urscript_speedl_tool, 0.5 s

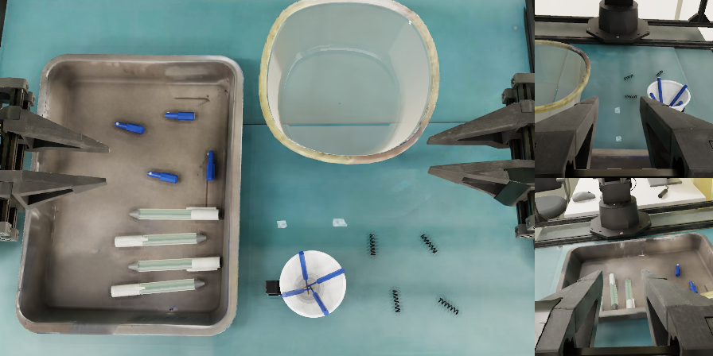R 167 526 166, -100 8 4, 5 8 100, 26. L -168 544 161, 98 18 0, 0 -2 -100, 28. Camera 812, 0 97 26, 100 0 0

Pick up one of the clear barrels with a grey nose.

speedl(in_tool([-0.105, -0.007, 0.034, -0.07, -0.59, 0.37]), a=5) # right
rq_move(172) # right
speedl(in_tool([-0.079, -0.001, 0.091, -0.01, -0.73, 0.02]), a=5) # left
rq_move(159) # left
